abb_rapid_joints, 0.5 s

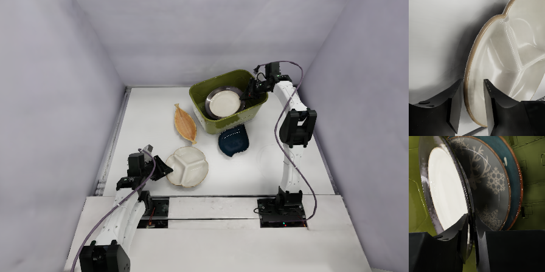R joints 2 137 129 -46 -37 16, 549 -172 131, 43 62 -66, 14 -76 -63, 7. L joints 2 34 10 -26 26 -31, 168 220 30, 58 -42 -70, 19 -77 61, 28. Camera -107 43 854, 49 0 -87, -1 -100 0
T_ROB_R: MoveAbsJ [2.5,136.8,128.6,-46.4,-37.2,15.8], vmax, fine, tool0;
T_ROB_R: g_MoveTo 7.4;
T_ROB_L: MoveAbsJ [2.4,34.4,9.9,-25.7,25.6,-30.8], vmax, fine, tool0;
T_ROB_L: g_MoveTo 27.7;

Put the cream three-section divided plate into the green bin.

T_ROB_R: MoveAbsJ [2.5,136.8,128.7,-46.1,-37.4,15.9], vmax, fine, tool0;
T_ROB_R: g_MoveTo 26.7;
T_ROB_L: MoveAbsJ [2.2,33.8,10.6,-27.2,25.6,-30.7], vmax, fine, tool0;
T_ROB_L: g_MoveTo 0.0;
